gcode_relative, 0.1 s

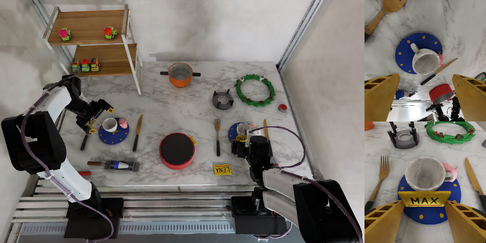R 261 -293 29, 78 -2 -63, -4 -100 0, 69. L 337 320 94, 13 -30 -94, 71 -63 30, 88. Camera -109 -6 850, 50 -1 -86, -1 -100 1

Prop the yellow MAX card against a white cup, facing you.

T1 G91 G1 X0.0 Y0.2 Z-0.6 A0.0 B0.1 C0.0 S62.4
T2 G91 G1 X0.0 Y0.0 Z0.0 A0.0 B0.0 C0.0 S89.3
